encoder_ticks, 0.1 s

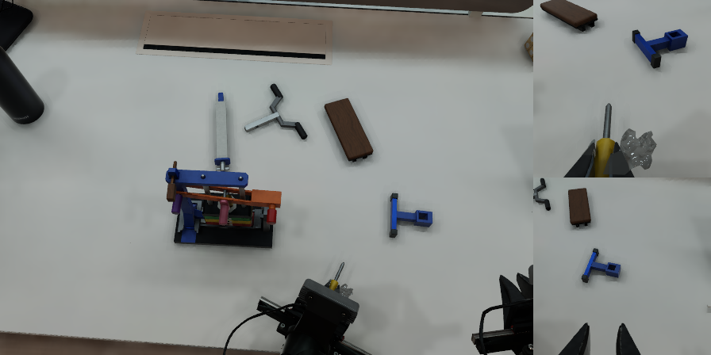R joints -4 45 42 -31 -11 -8, 284 -287 211, 81 14 -57, 17 -99 0, 19. L joints -65 120 52 43 -38 -14, 301 -93 48, 85 -39 -36, -42 -91 -1, 11. Camera 149 0 765, 42 2 -91, 5 -100 0
2007,2555,2521,1700,1923,1956,19,1311,3410,2634,2538,1613,1885,11

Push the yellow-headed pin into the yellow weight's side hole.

2007,2555,2521,1700,1923,1956,19,1353,3361,2530,2595,1521,1846,0
